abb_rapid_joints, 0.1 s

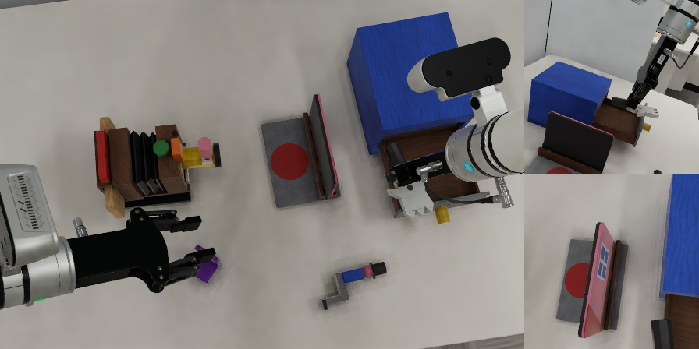R joints 51 64 -144 -97 82 54 42, 351 -185 146, 17 23 -96, 22 -96 -19, 18. L joints -14 -76 117 90 -124 -55 71, 291 82 219, 13 -87 -47, -94 -26 24, 36. Camera 168 24 921, 26 -4 -97, -14 -99 0
T_ROB_R: MoveAbsJ [51.2,63.5,-144.3,-96.6,82.4,53.8,41.8], vmax, fine, tool0;
T_ROB_R: g_MoveTo 17.5;
T_ROB_L: MoveAbsJ [-14.0,-76.4,117.2,89.9,-124.2,-54.8,70.7], vmax, fine, tool0;
T_ROB_L: g_MoveTo 35.7;

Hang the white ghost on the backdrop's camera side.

T_ROB_R: MoveAbsJ [44.5,63.5,-142.0,-102.1,78.2,46.7,37.5], vmax, fine, tool0;
T_ROB_R: g_MoveTo 1.2;
T_ROB_L: MoveAbsJ [-17.1,-78.6,119.1,84.7,-126.5,-55.4,64.6], vmax, fine, tool0;
T_ROB_L: g_MoveTo 37.4;
